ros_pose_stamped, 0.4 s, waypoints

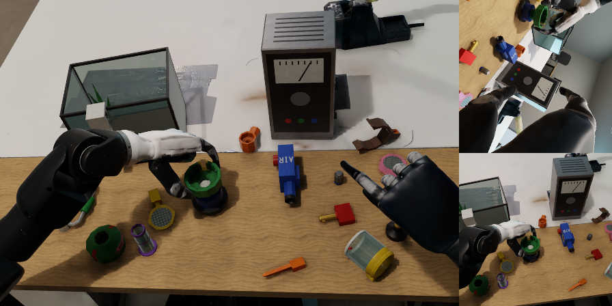R 395 -209 187, 58 73 -36, -6 48 88, 57, tips -18 66 182, -20 143 190, -26 87 129, -44 91 126, -64 96 121. L 454 42 72, -22 -43 -88, 89 -45 -1, 61, tips 9 84 159, 8 170 163, 19 114 109, 37 109 105, 54 114 103. Camera 12 -189 710, 60 23 -76, 19 -97 -14
right_pose: {position: {x: 0.3952, y: -0.2094, z: 0.1872}, orientation: {x: 0.133, y: 0.814, z: 0.492, w: 0.279}}
right_gripper: {position: 0.0573}
right_thumb: {thumb_x: -0.0183, thumb_y: 0.0658, thumb_z: 0.1818}
right_index: {index_x: -0.0195, index_y: 0.1431, index_z: 0.1899}
right_middle: {middle_x: -0.0263, middle_y: 0.0871, middle_z: 0.1285}
right_ring: {ring_x: -0.0438, ring_y: 0.0908, ring_z: 0.1264}
right_little: {little_x: -0.0645, little_y: 0.0960, little_z: 0.1210}
left_pose: {position: {x: 0.4544, y: 0.0422, z: 0.0723}, orientation: {x: 0.825, y: 0.507, z: -0.213, w: 0.128}}
left_gripper: {position: 0.0609}
left_thumb: {thumb_x: 0.0090, thumb_y: 0.0844, thumb_z: 0.1587}
left_index: {index_x: 0.0085, index_y: 0.1697, index_z: 0.1628}
left_middle: {middle_x: 0.0194, middle_y: 0.1142, middle_z: 0.1093}
left_ring: {ring_x: 0.0365, ring_y: 0.1094, ring_z: 0.1053}
left_little: {little_x: 0.0540, little_y: 0.1136, little_z: 0.1030}

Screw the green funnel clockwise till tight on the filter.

right_pose: {position: {x: 0.3951, y: -0.2093, z: 0.1872}, orientation: {x: 0.133, y: 0.814, z: 0.492, w: 0.279}}
right_gripper: {position: 0.0619}
right_index: {index_x: -0.0196, index_y: 0.1424, index_z: 0.1900}
left_pose: {position: {x: 0.4493, y: 0.0363, z: 0.0743}, orientation: {x: 0.751, y: 0.609, z: -0.195, w: 0.163}}
left_gripper: {position: 0.0161}
left_index: {index_x: 0.0085, index_y: 0.1693, index_z: 0.1629}
left_ring: {ring_x: 0.0365, ring_y: 0.1094, ring_z: 0.1052}
